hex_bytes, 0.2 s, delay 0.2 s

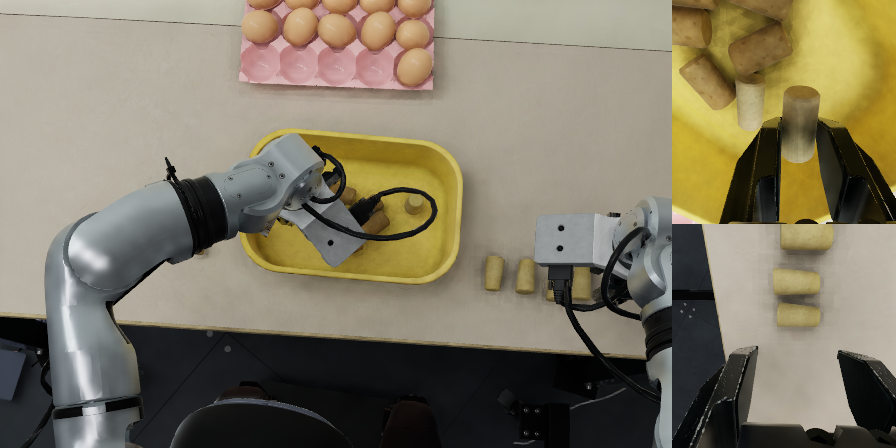R 283 817 157, 0 100 -4, 14 4 99, 48. L -45 852 235, -2 100 4, -75 2 -67, 18. Camera 904, 0 97 25, 100 0 0

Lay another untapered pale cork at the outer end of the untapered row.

8008008008008008006BE8087F97E27F7804838F01
